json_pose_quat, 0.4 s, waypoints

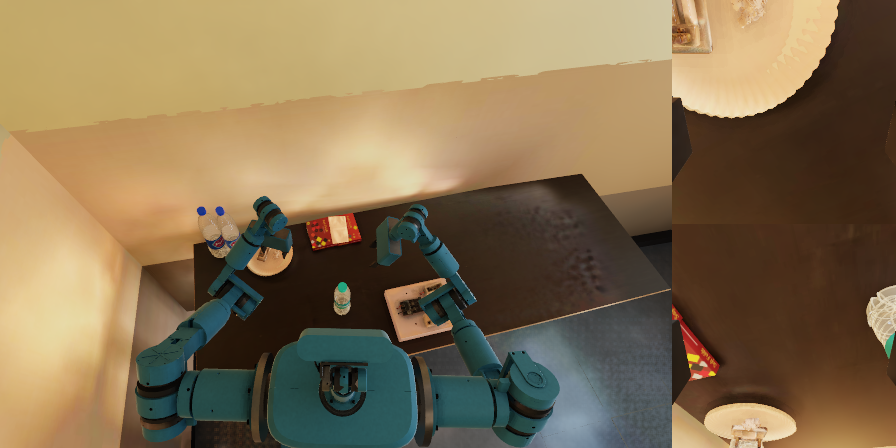R 508 -110 177, 1 35 -94, -100 0 -1, 72. L 523 252 157, 0 2 -100, -26 -97 -2, 72. Camera -113 15 1344, 54 1 -84, 3 -100 0
{"right": {"position": [0.508, -0.110, 0.177], "rotation": [0.132, -0.695, 0.696, 0.122], "gripper": 0.072}, "left": {"position": [0.523, 0.252, 0.157], "rotation": [0.008, -0.991, 0.131, -0.001], "gripper": 0.072}}

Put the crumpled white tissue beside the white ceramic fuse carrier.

{"right": {"position": [0.507, -0.108, 0.176], "rotation": [0.132, -0.696, 0.695, 0.123]}, "left": {"position": [0.520, 0.250, 0.161], "rotation": [0.004, -0.991, 0.132, -0.003]}}
